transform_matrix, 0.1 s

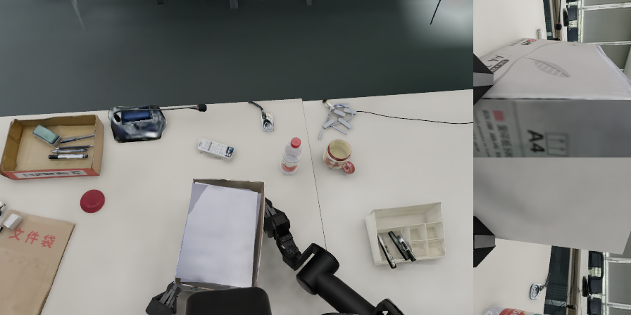R 443 -116 78, 91 35 -23, 37 -93 2, 0. L 190 171 63, 85 -53 -7, -53 -85 0, 0. Camera 77 -30 1325, 39 0 -92, -4 -100 -2
right matrix: 0.208 0.367 0.907 0.443 0.102 -0.930 0.353 -0.116 0.973 0.019 -0.231 0.078; gripper: 0.000
left matrix: 0.063 -0.528 0.847 0.190 -0.036 -0.849 -0.527 0.171 0.997 0.003 -0.073 0.063; gripper: 0.000

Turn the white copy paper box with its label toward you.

right matrix: 0.198 0.385 0.902 0.442 0.088 -0.923 0.375 -0.100 0.976 0.005 -0.216 0.087
left matrix: 0.062 -0.545 0.836 0.185 -0.037 -0.839 -0.543 0.159 0.997 0.002 -0.072 0.064
